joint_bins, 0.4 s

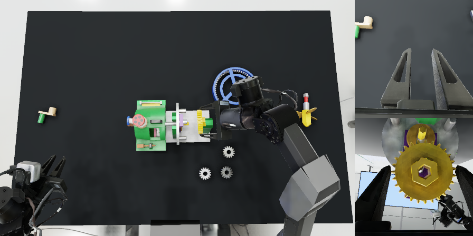R joints 26 113 -129 62 28 112, 409 -71 165, 2 69 -72, -99 -7 -10, 72. L joints 24 50 -34 -4 -32 10, 297 340 191, 78 -12 -61, -15 -99 0, 21. Camera 325 3 853, 14 0 -99, 0 -100 0

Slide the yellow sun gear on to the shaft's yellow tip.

123 121 190 66 143 141 82 128 128 128 128 128 128 58
